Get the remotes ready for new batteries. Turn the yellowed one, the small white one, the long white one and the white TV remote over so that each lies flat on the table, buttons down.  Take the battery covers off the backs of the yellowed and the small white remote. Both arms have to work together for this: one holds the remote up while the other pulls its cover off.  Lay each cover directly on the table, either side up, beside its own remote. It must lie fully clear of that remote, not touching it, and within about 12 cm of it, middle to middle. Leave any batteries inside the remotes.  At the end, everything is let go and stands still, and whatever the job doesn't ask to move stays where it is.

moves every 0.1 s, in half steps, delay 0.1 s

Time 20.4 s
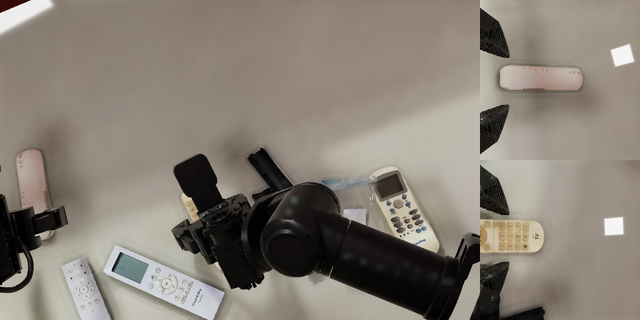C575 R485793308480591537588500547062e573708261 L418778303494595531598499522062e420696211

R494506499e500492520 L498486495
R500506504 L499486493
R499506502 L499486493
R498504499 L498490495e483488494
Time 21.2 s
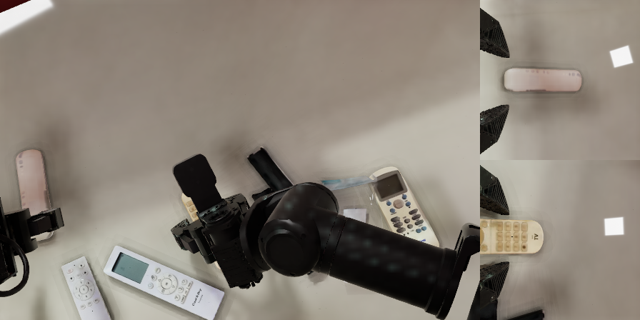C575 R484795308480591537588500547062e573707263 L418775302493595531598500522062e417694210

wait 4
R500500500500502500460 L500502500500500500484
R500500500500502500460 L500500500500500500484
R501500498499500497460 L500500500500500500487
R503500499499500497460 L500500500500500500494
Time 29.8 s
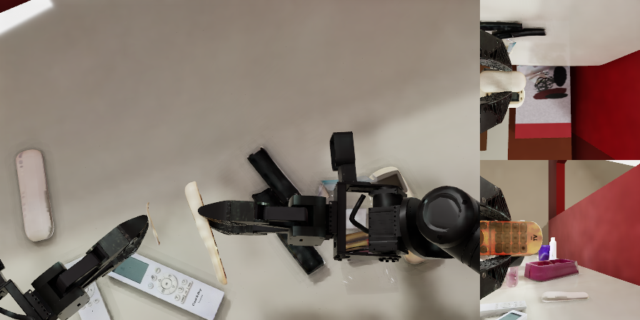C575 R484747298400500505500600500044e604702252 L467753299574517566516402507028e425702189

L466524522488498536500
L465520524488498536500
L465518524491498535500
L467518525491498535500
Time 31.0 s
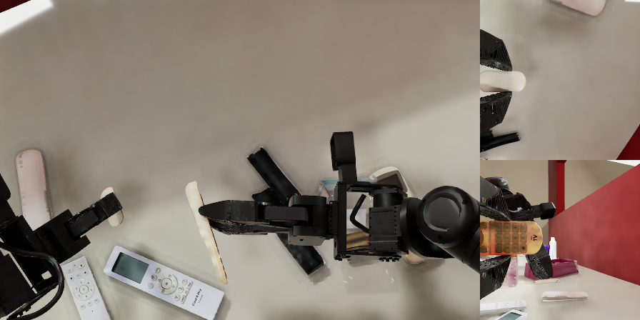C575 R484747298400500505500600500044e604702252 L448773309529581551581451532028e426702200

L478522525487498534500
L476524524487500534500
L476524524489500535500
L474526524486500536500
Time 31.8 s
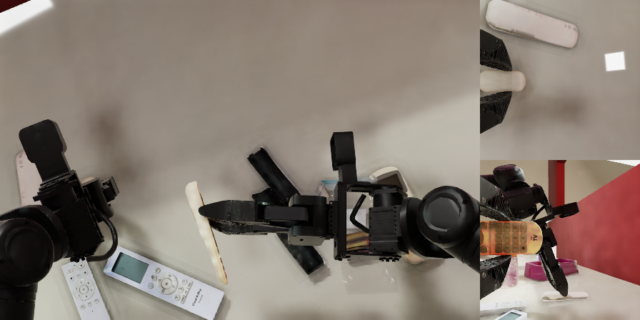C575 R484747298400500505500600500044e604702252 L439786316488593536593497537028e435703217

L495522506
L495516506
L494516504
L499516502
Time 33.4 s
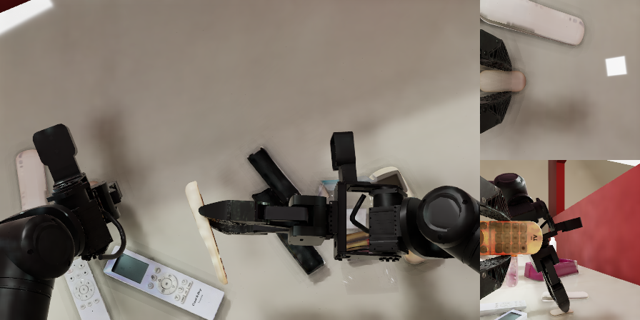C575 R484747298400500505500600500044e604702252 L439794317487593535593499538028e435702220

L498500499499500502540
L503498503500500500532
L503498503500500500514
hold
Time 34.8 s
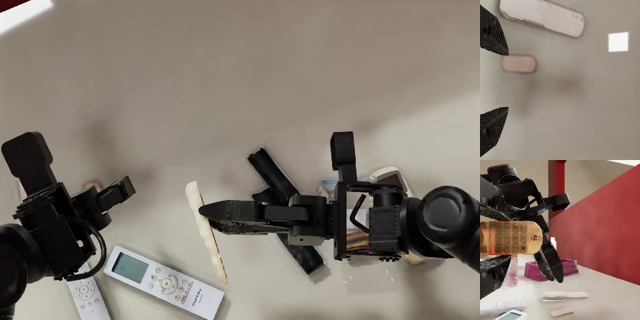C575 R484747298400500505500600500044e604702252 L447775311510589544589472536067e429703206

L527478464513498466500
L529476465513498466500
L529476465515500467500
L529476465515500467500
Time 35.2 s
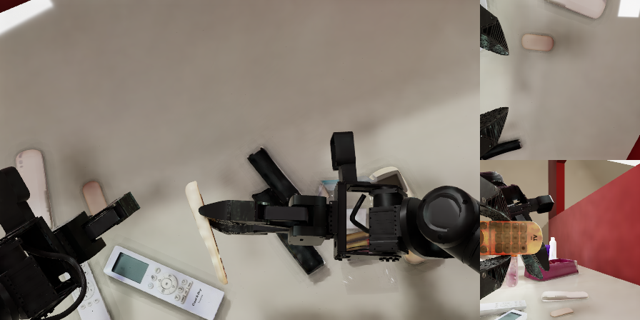C575 R484747298400500505500600500044e604702252 L454769305531578554579447531067e426702193

L527478464512498468500
L529476465513498466500
L530476463513500466500
L528478462512500468500
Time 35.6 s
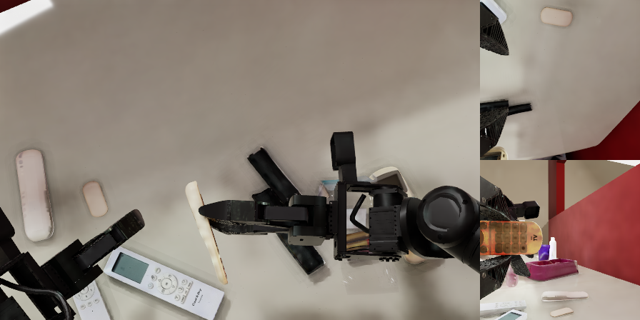C575 R484747298400500505500600500044e604702252 L461764299549562561562426525067e425701182

L529476465512500468500
L529476465513498466500
L529478465513498466500
L528482462512500468500
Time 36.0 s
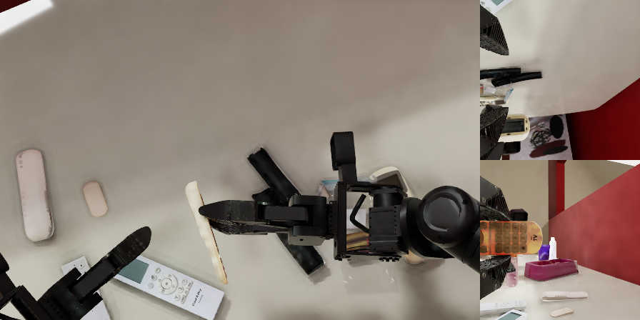C575 R484747298400500505500600500044e604702252 L468757292563541567541410516067e427700175

L527480464512500468500
L526480466513498466500
L530480467513498466500
L538480469511500465500
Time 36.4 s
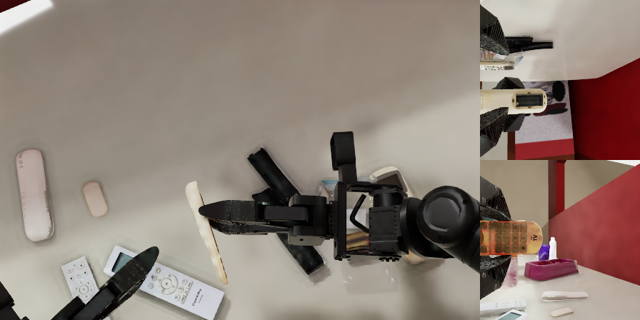C575 R484747298400500505500600500044e604702252 L474751286569516570518402505067e430701170

L543480471511500465500
L545490496507500479500
L544498515502500490500
L535494524502500495500
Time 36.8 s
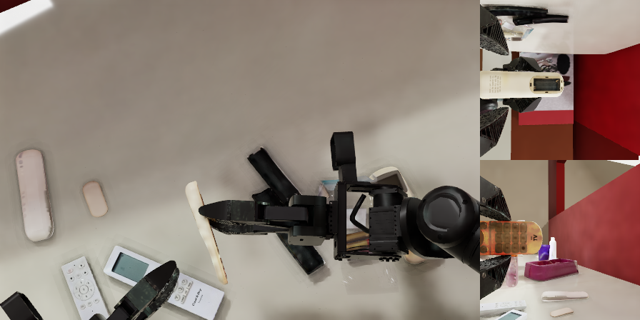C575 R484747298400500505500600500044e604702252 L483748285571501571501400500067e434703170

L521498516
L516500514
L515500515
L516500514
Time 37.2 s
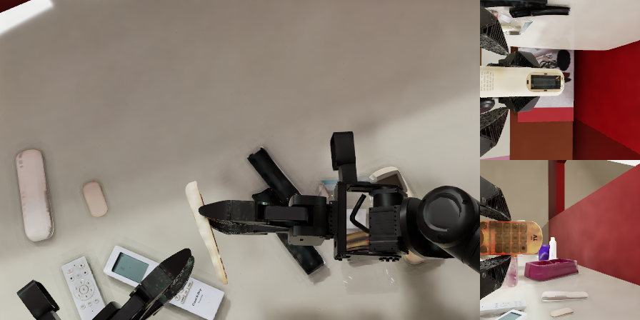C575 R484747298400500505500600500044e604702252 L486747288571500571500400500067e436705173

L512500512
L513502510
L513502510
L513502510
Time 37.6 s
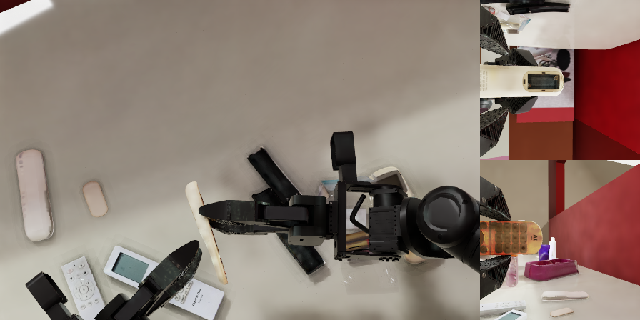C575 R484747298400500505500600500044e604702252 L489747290571500571500400499067e438706174

L509500509
L505500504
hold
hold
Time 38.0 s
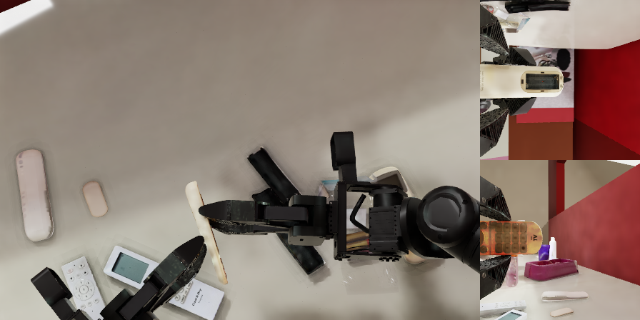C575 R484747298400500505500600500044e604702252 L490747291571500571500400499067e439706175

hold
L502502501500500500460
L500502500500500500460
L500500500500500500460
L500500500500500500460
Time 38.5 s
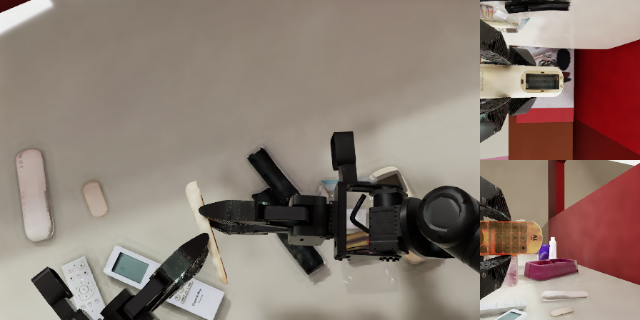C575 R484747298400500505500600500044e604702252 L490747291571500571500400499043e439706175

L500500500500500500460
L500500500500500500460
hold
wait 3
R498500499500500500531
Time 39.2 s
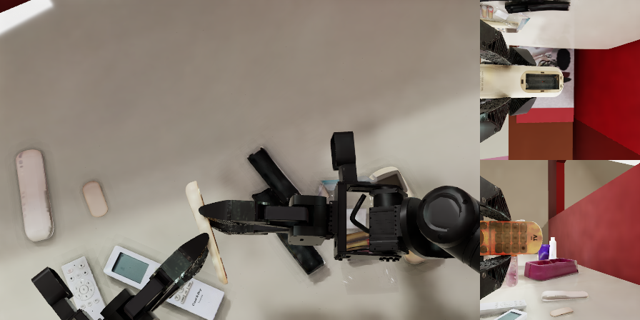C575 R484747298400500505500600500044e604702252 L490747291571500571500400499043e439706175

R498500499500500500531
R500500500500500500528
R500500500500500500514
hold
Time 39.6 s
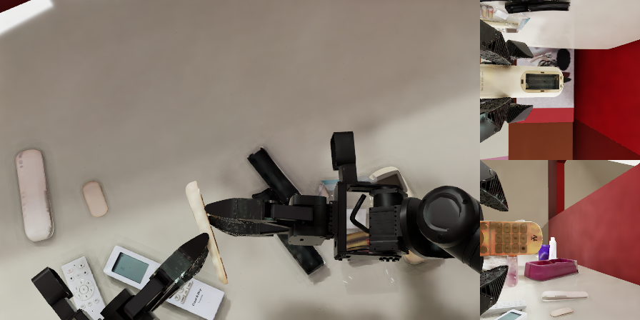C575 R484747298400500505500600500073e604702252 L490747291571500571500400500043e438706175

hold
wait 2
R522500499 L471504491498500504490
R543500497 L443508486499500508490
R552504497 L431508487498500510490
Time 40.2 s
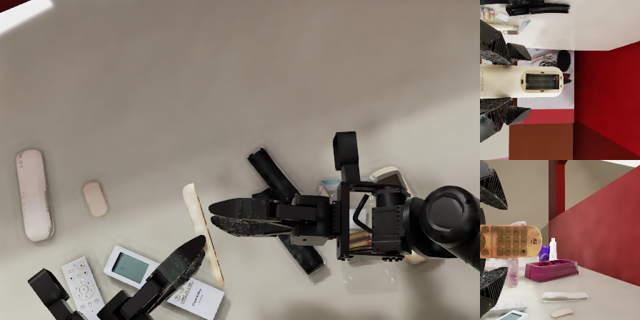C575 R487747298400500505500600500074e606700252 L485748290571502570503400500043e436705175

R559504496 L452518505493498521490
R570504496 L467528520488498532490
R579506496 L476522529490498533490
R579506494 L475522531492498533490
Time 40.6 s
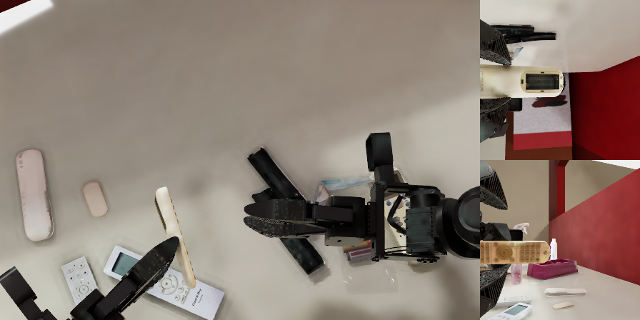C575 R500746297400499505499600500074e613696251 L477755292568522570522403509043e432703175

R577506495 L477522531491498535490
R577506495 L477522531491498535490
R548506495 L476520533491498535490
R519508497 L481520533491498535490
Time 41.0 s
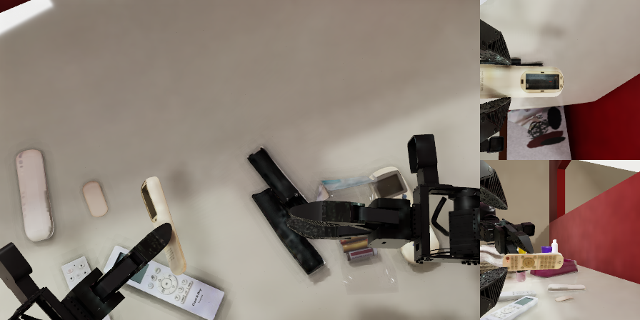C575 R513747296400500505500600500074e620691251 L472762298558545568547414518043e431704178

R503504499 L485520533490500533490
L485520533490500533490
L484520532492500533490
L486520531492500533490
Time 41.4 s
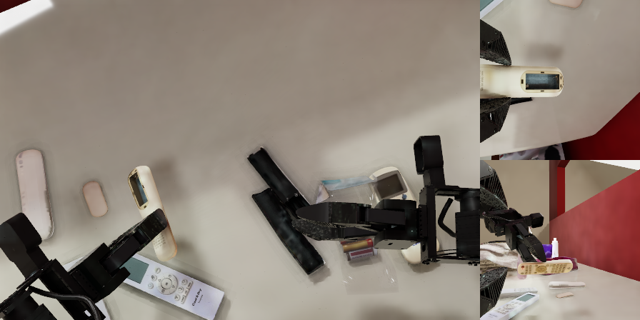C575 R513747296400500505500600500074e620690250 L467768304542564564567430526043e432705184

L486524531489498535490
L487522534490500533490
L489522535490500533490
L484526532489498535490
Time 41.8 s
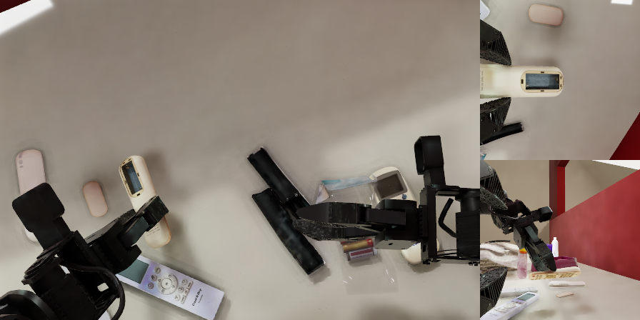C575 R513747296400500505500600500074e620690250 L462775309522579558582453532043e435707193

L488524532488500532490
L486526531487500534490
L484526532489500535490
L487526529490500533490
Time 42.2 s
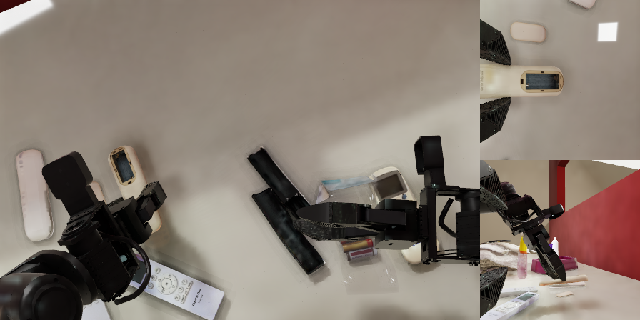C575 R513747296400500505500600500074e620690250 L458781315500586550591479537043e440708204

L486534527489500530490
L490538526490500526490
L494530519494498519490
L500524509497500507490
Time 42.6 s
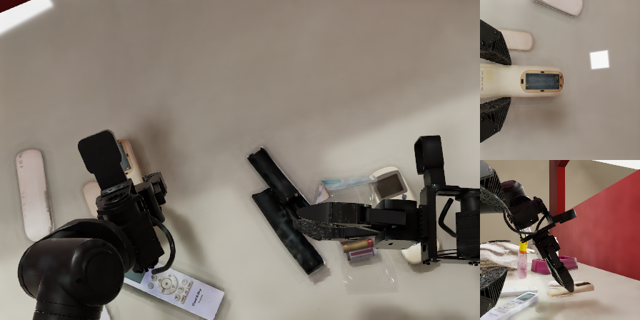C575 R513747296400500505500600500074e620690250 L455788319483588544592499538043e444708214

L499524502e487492514
L497524501e484492512
L496520500
L497516501
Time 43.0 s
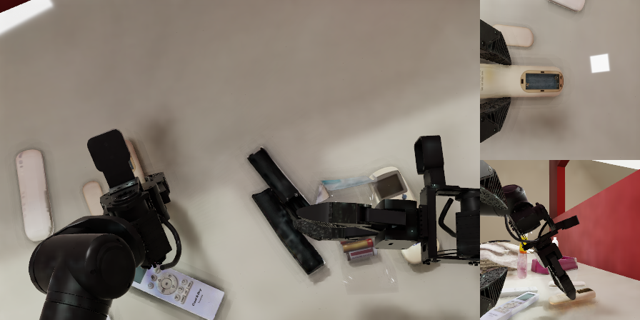C575 R513747296400500505500600500074e620690250 L455792320482588544593499538043e444707216

L499512502
L502512501
L502512501
L502512501e489492510
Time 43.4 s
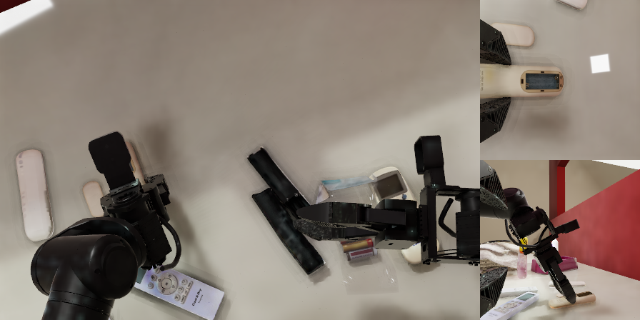C575 R513747296400500505500600500074e620690250 L455795320482588544593500538043e444706217

L502506501e487492510
L497506497
L495506496
L496506494
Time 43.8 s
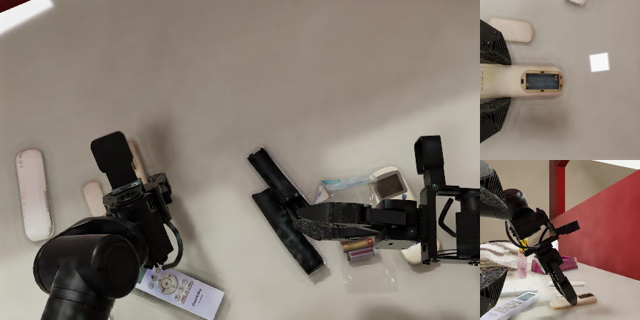C575 R513747296400500505500600500074e620690250 L456795321483588545593499538043e443706218

L496506494
L496506494
L496506494
L496504494
L496504494
L496504494
L496504494
L496504494
L498504495
L498504495499500502525
L498504495499500502525
L497504497497500501522
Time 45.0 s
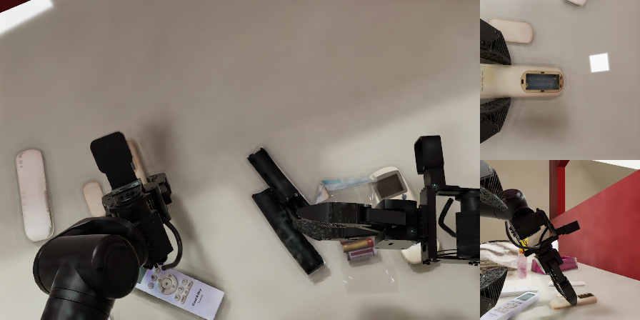C575 R513747296400500505500600500074e620690250 L455796320482588544593500538057e443706218

L501498503500500500510
L503494508
L504494506
L503496503
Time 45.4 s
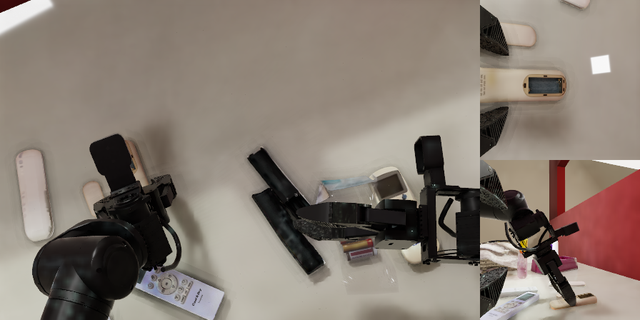C575 R513747296400500505500600500074e620690250 L455796320482588544593500538067e442706218

L504498502
L502460501
L501422498
L488428477
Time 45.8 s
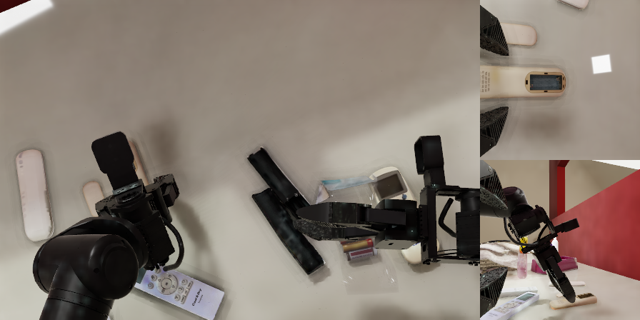C575 R513747296400500505500600500074e620690250 L456788319482588543593500538067e441706215

L481458450500498500500
L480480436
L482486437498498499500
L478494431
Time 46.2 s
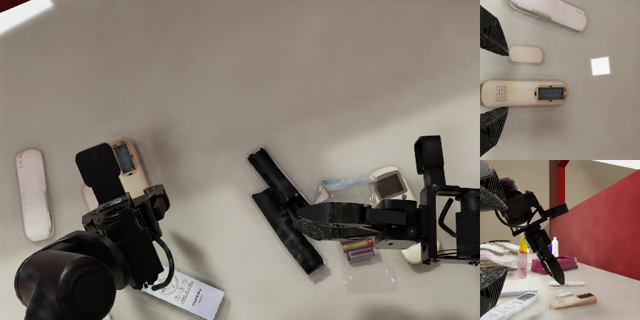C575 R513747296400500505500600500074e620690250 L453781309482588543592500539067e436706206

L479502425496498498500
L486502452
L484500453
L481498439
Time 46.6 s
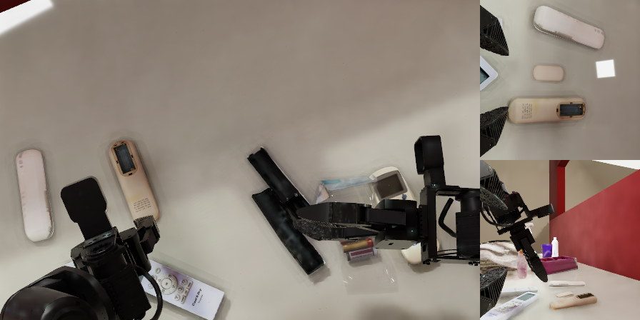C575 R513747296400500505500600500074e620690250 L450781298482589542592500539067e432705195

L477502424498498499500
L489502451
L488500453
L485496441498500499500
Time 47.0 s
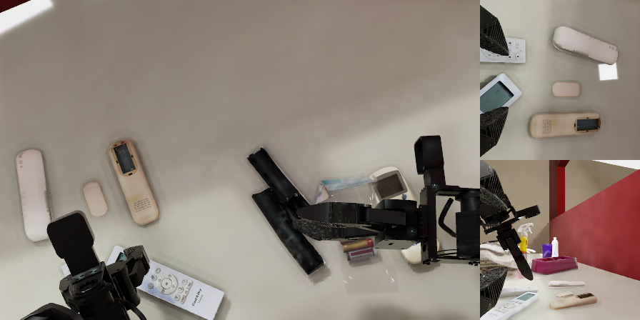C575 R513747296400500505500600500074e620690250 L447781286482589541592500540067e428703185

L481500430
L486500452498498499500
L489500460
L488498462
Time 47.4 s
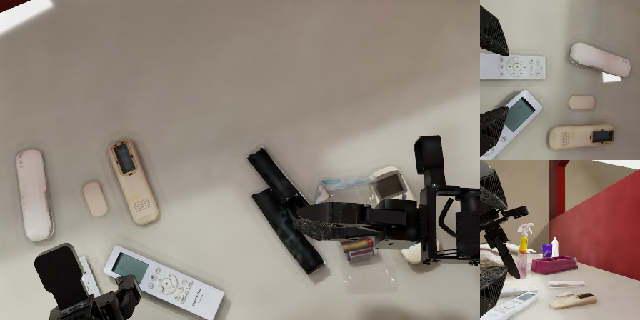C575 R513747296400500505500600500074e620690250 L444781276482590540591500541067e424699176

L489500465
L491500472498500499500
L493500477
L492498483
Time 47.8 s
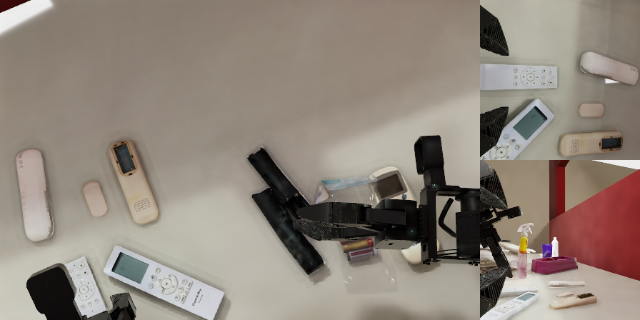C575 R513747296400500505500600500074e620690250 L442781269483590539591500541067e422696172

L494500484
L493498486
L494500484
L495500487
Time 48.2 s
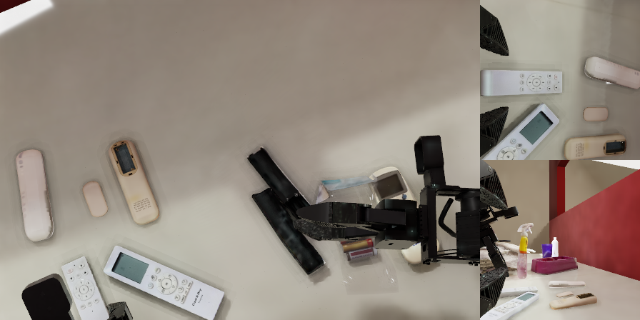C575 R513747296400500505500600500074e620690250 L442781266483590539591500541067e421694169

L495500491
L497498497
hold
hold
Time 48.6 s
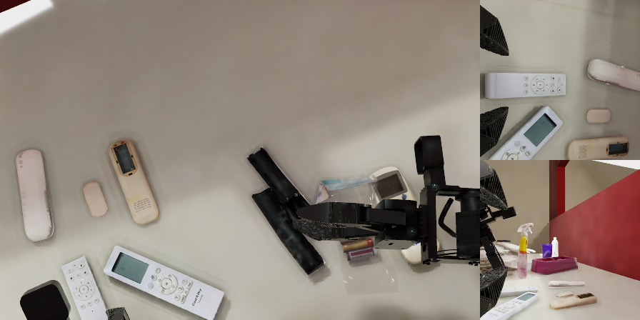C575 R513747296400500505500600500074e620690250 L442781265483591539591500541067e421693168

L496498500
L496498500
L499500502
hold
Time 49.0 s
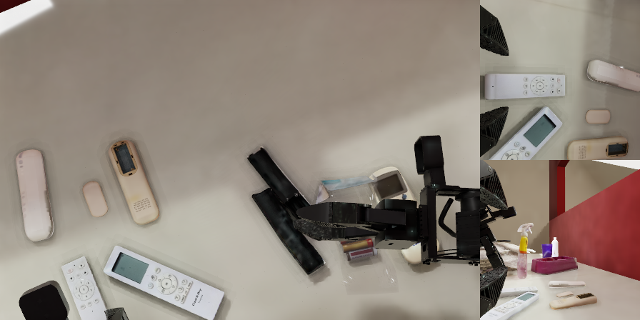C575 R513747296400500505500600500074e620690250 L441781265483590539591500541067e421694168

hold
L502520510498498499490
L505536518498498499490
L508540517500498500492
L504534511
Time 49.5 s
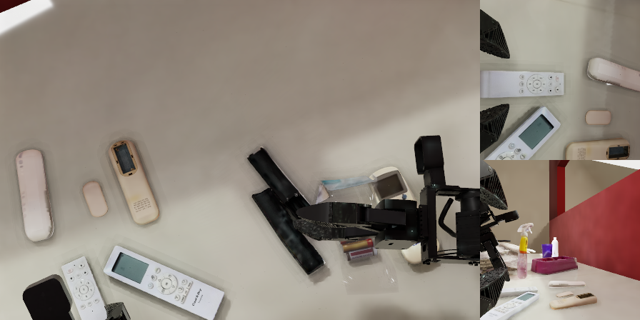C575 R513747296400500505500600500074e620690250 L441786268482590539591500542058e423696170

L502528505
L500524504
L501516503
L502514501
